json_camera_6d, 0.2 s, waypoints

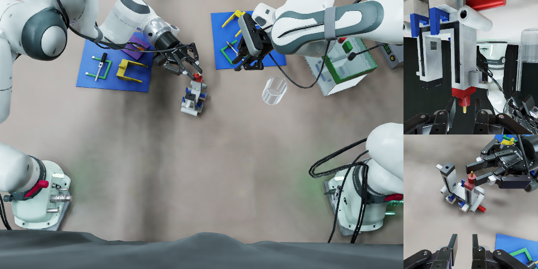R 118 -229 1093, -52 38 76, -26 -92 28, 24. L -22 -205 1112, 66 72 -21, 75 -63 20, 31. Camera 1146, 1 -29 -96
{"right": {"position": [0.118, -0.229, 1.093], "rotation": [-0.811, 0.057, -0.582, -0.263, -0.924, 0.276], "gripper": 0.024}, "left": {"position": [-0.022, -0.205, 1.112], "rotation": [-0.012, 0.292, 0.956, 0.749, -0.631, 0.202], "gripper": 0.031}}

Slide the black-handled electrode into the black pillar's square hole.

{"right": {"position": [0.118, -0.229, 1.093], "rotation": [-0.810, 0.058, -0.583, -0.264, -0.924, 0.276], "gripper": 0.024}, "left": {"position": [-0.047, -0.236, 1.104], "rotation": [-0.015, 0.290, 0.957, 0.747, -0.633, 0.204], "gripper": 0.032}}
